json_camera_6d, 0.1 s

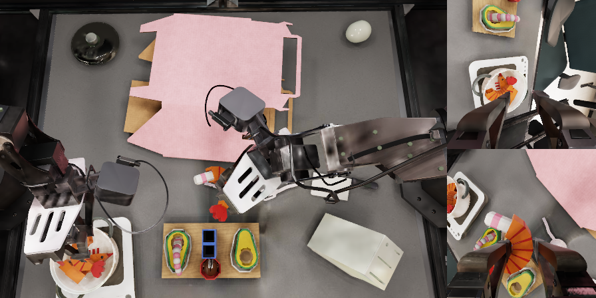R 4 50 528, -53 21 82, 62 -56 55, 24. L -210 141 494, 10 73 68, 11 67 -74, 30. Camera 698, -1 -24 -97
{"right": {"position": [0.004, 0.050, 0.528], "rotation": [-0.578, -0.798, -0.170, 0.617, -0.564, 0.550], "gripper": 0.024}, "left": {"position": [-0.210, 0.141, 0.494], "rotation": [0.990, -0.144, 0.013, 0.107, 0.668, -0.736], "gripper": 0.030}}

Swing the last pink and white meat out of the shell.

{"right": {"position": [0.004, 0.050, 0.528], "rotation": [-0.579, -0.797, -0.170, 0.616, -0.565, 0.549], "gripper": 0.000}, "left": {"position": [-0.192, 0.120, 0.496], "rotation": [0.947, -0.317, 0.060, 0.237, 0.559, -0.795], "gripper": 0.031}}
